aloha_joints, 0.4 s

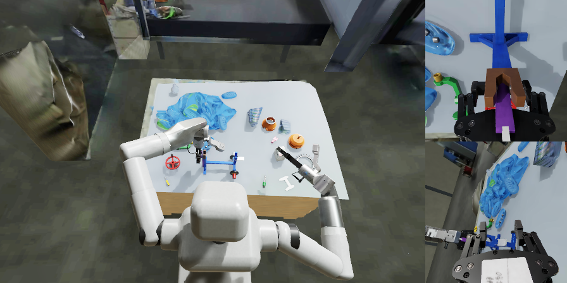R joints -29 54 28 -107 111 40 12, 438 -321 236, 78 60 -19, 18 -51 -84, 40. L joints -104 22 117 -83 -36 50 -63, 452 106 126, 1 5 -100, -100 2 -1, 64. Camera -122 19 1243, 51 1 -86, 3 -100 1
[-1.811, 0.384, 2.044, -1.449, -0.633, 0.878, -1.096, 0.91, -0.512, 0.951, 0.487, -1.866, 1.934, 0.701, 0.204, 0.57]

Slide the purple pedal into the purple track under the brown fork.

[-1.817, 0.369, 2.076, -1.444, -0.678, 0.868, -1.063, 0.73, -0.512, 0.951, 0.487, -1.866, 1.934, 0.701, 0.204, 0.57]
